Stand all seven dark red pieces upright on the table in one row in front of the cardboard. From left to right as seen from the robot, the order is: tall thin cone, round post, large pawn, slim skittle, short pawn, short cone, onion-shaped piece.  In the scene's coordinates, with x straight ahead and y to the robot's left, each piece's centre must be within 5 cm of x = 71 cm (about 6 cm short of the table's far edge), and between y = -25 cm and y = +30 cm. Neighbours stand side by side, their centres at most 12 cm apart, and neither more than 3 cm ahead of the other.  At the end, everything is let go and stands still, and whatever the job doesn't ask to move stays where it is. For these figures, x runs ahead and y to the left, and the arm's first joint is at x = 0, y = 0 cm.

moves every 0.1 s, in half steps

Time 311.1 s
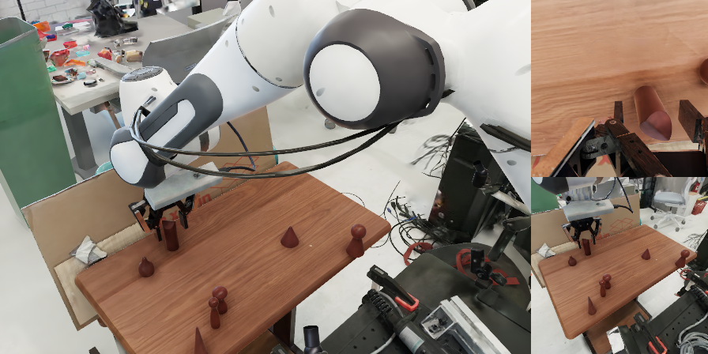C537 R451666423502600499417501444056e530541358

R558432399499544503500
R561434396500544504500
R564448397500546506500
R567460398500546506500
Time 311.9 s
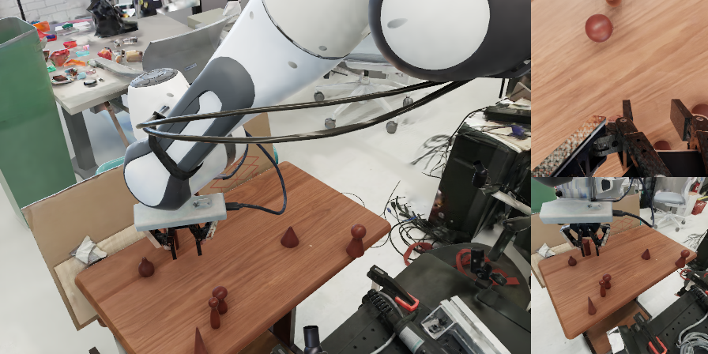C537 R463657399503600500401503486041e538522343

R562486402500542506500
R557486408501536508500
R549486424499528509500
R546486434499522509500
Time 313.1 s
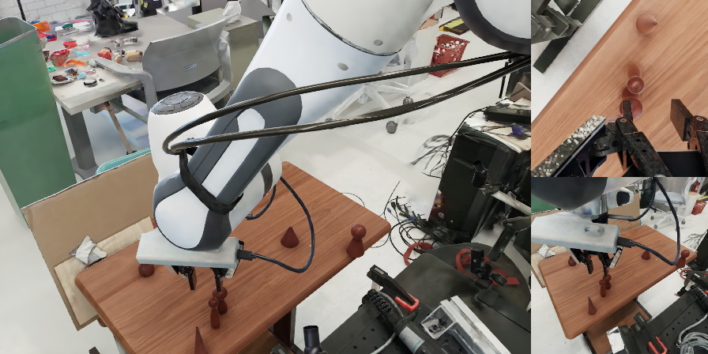C537 R473657380503600499401503510041e545513334

R523492470501502508500
R521492475501502508500
R518490478500500506500
R516490481500500506500
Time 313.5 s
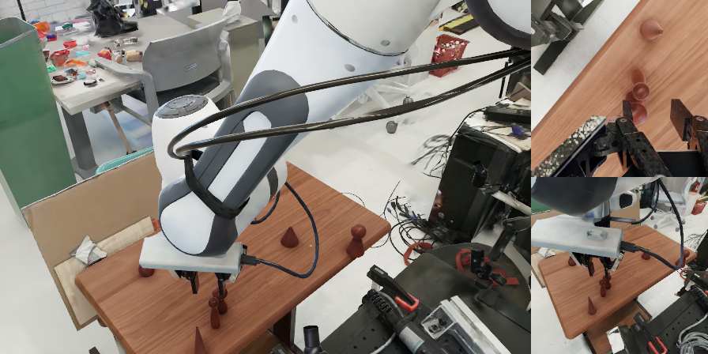C537 R474657379502600499401502511041e546513333

R513490484500500506500
R513490484500500506500
R513490484500500506500
R513492484
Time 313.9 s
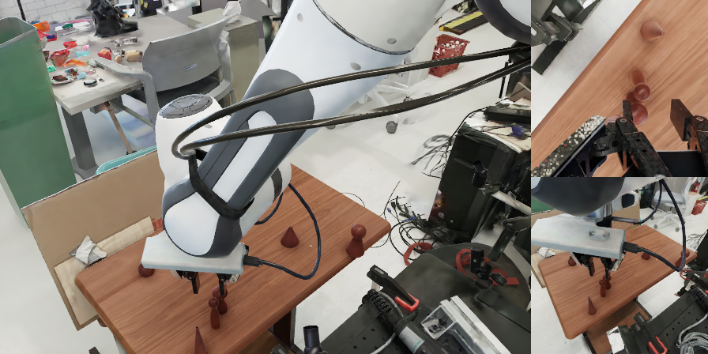C537 R475656378501600500401501511041e547512333

R510494488
R505496492
R500500496
hold
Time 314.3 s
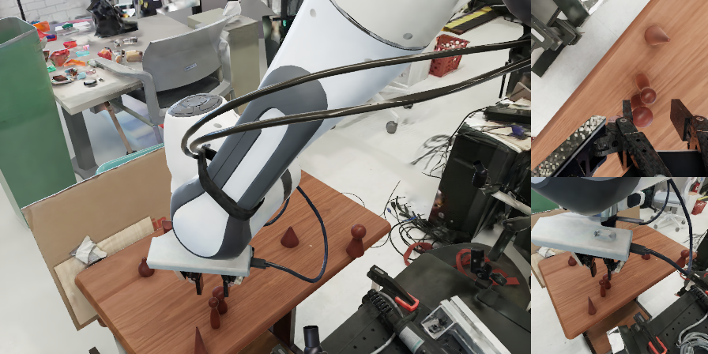C537 R476655377499600500401500512041e549510332

R496504501
R496504501
R497504503
R497504503
R497504503
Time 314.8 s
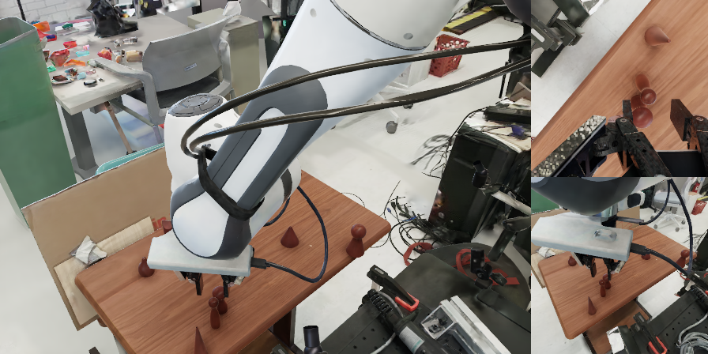C537 R476655377499600500401499511041e549510332

R497504503
R497504503
R497504503
R497504503
R497504503
R497502503
R497502503
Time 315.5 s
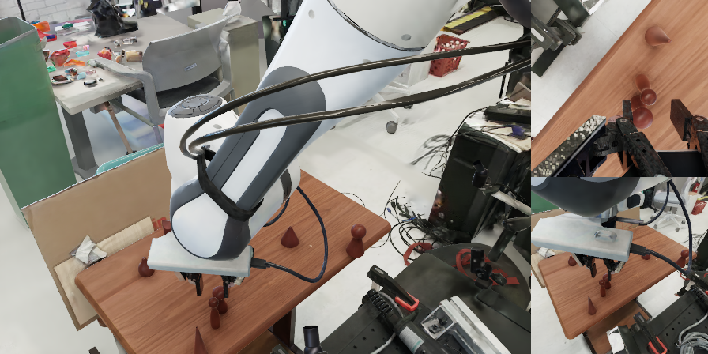C537 R476656377500600500401500511041e549511332

hold
hold
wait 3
R499512498
R499522496
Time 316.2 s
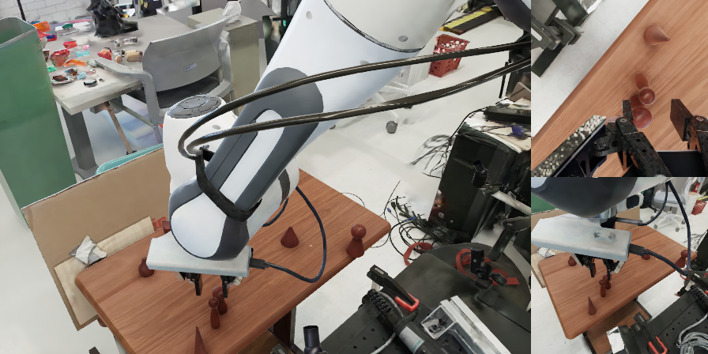C537 R476656377499600500401500511041e548511332

R499530496
R499532496
R499528498
R499524498
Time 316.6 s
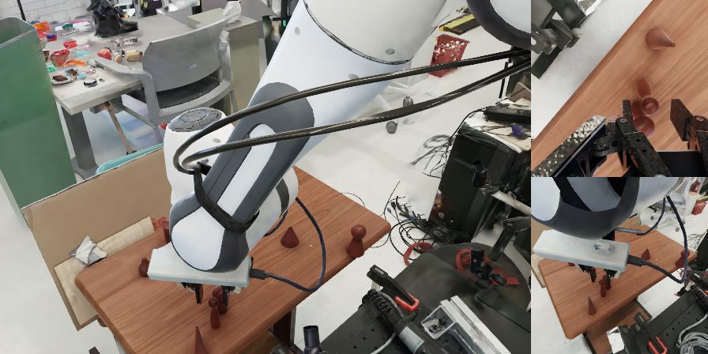C537 R476661376500600499401500511041e546513333

R498514501
R498514501
R498514501
R500514500
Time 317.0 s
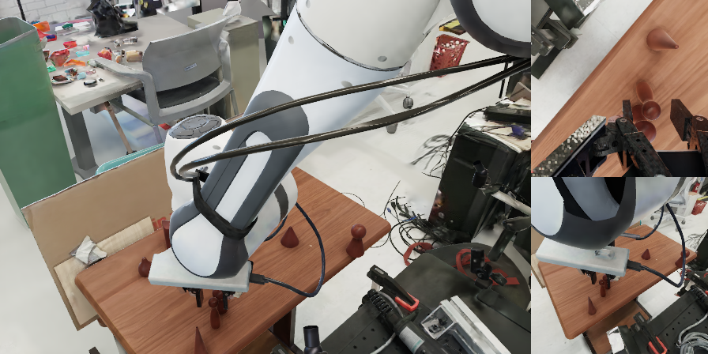C537 R476663376500600499401500511041e544514334

R500510500
R498506501
R498502501
hold
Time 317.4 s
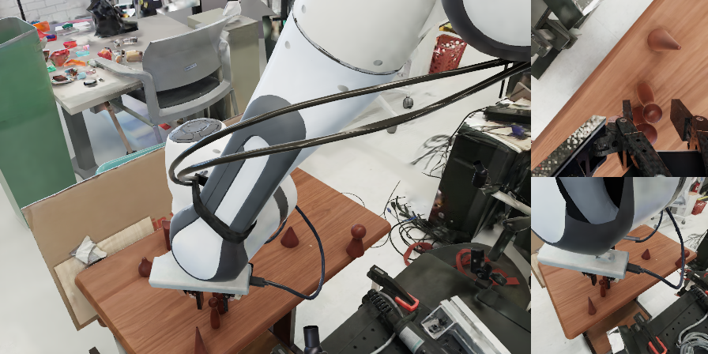C537 R476664376500600499401500511041e543514334

hold
hold
R500500500500500500460
R500500500500500500460
R500500500500500500461
